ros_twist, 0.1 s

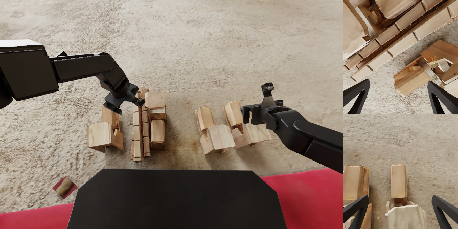R 538 -306 249, 70 0 -71, 14 -98 14, 94. L 562 214 219, 3 1 -100, -88 47 -3, 86. Base. Camera 217 23 762, 49 0 -87, 1 -100 1

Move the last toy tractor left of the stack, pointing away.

right_twist: {linear: {x: 0.000, y: 0.000, z: 0.000}, angular: {x: 0.00, y: 0.00, z: 0.00}}
right_gripper: {position: 0.095}
left_twist: {linear: {x: -0.032, y: -0.186, z: 0.000}, angular: {x: -0.04, y: 0.10, z: -1.59}}
left_gripper: {position: 0.079}
cmd_vel: {linear: {x: 0.000, y: 0.000}, angular: {z: 0.00}}
